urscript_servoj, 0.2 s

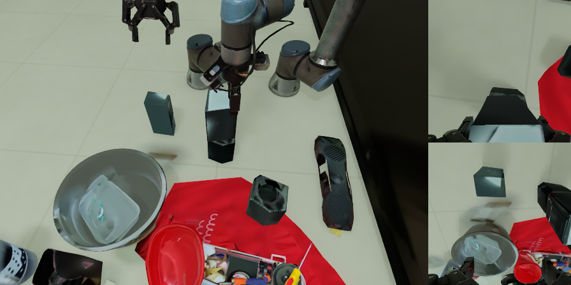R joints 46 -128 111 -94 -70 -40, 371 -271 417, 49 -1 -87, 3 100 0, 88. L joints 46 -93 103 -99 -89 36, 416 -33 253, 0 1 -100, 99 14 0, 82. Camera 957 -23 781, -59 -7 -80, -12 99 0
servoj([0.7993, -2.2268, 1.9307, -1.6466, -1.2167, -0.7061]) # right
rq_move(0) # right
servoj([0.8077, -1.6238, 1.7932, -1.7264, -1.5600, 0.6340]) # left
rq_move(17) # left

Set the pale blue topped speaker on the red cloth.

servoj([0.8081, -1.6396, 1.6677, -1.5911, -1.5601, 0.6336]) # left
rq_move(136) # left
